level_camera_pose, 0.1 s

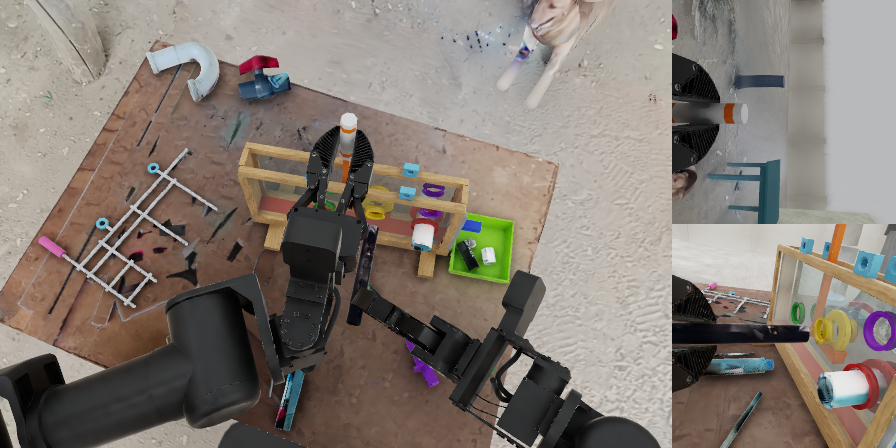R 42 737 201, -69 44 57, 47 87 -11, 19. L 13 576 353, 20 3 98, 98 1 -20, 18. Camera 845, 0 92 39, 100 0 0
R510684300431544557547587489019 L503644338520503598598501480018

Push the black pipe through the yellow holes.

R511684302431544557547588490000 L503644338520502598598501480000
